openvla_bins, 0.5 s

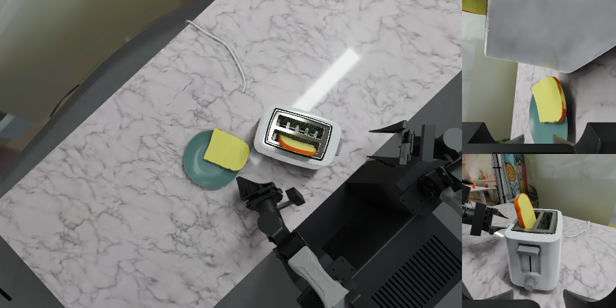R 396 -27 1176, -98 -10 16, 11 -99 6, 68. L 32 83 1221, -30 -84 46, 40 32 86, 40. Camera 1320, -1 -6 -100

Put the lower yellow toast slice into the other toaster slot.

128 128 128 128 128 128 234 129 127 130 128 127 130 139
